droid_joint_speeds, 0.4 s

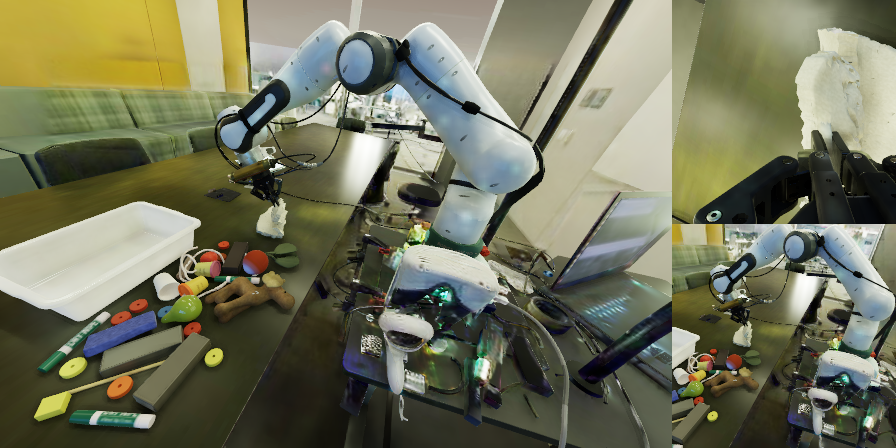R joints -6 52 -5 -79 -7 105 62, 588 -145 113, -46 -10 -88, 82 35 -46, 9. Camera 201 565 531, 16 -84 -52, -95 -27 15

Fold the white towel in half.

[0.01, 0.23, 0.00, 0.37, 0.00, -0.22, -0.01, 1.00]
